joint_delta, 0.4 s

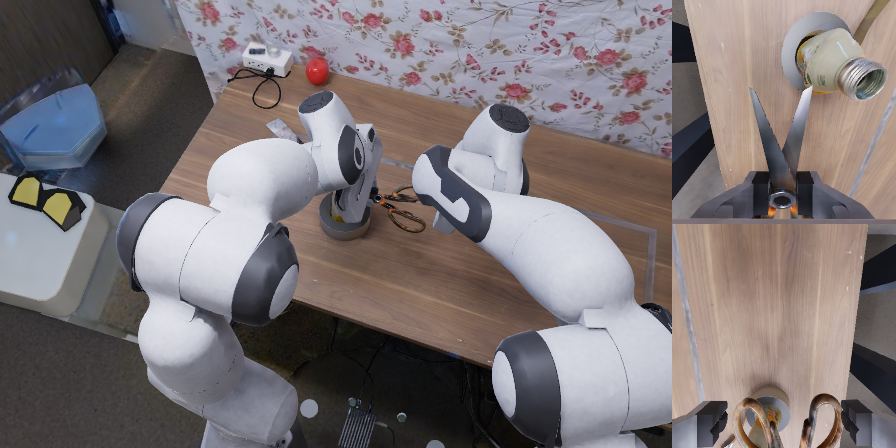R joints 37 3 -14 -125 16 131 148, 500 -4 278, 0 21 -98, -100 0 0, 78. L joints -7 -1 0 -137 -35 134 -29, 491 148 235, 2 -41 -91, 100 5 0, 17. Camera -143 2 1225, 47 17 -86, 33 -94 0

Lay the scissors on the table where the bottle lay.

R500500500500500500500501 L486514485517492505488493
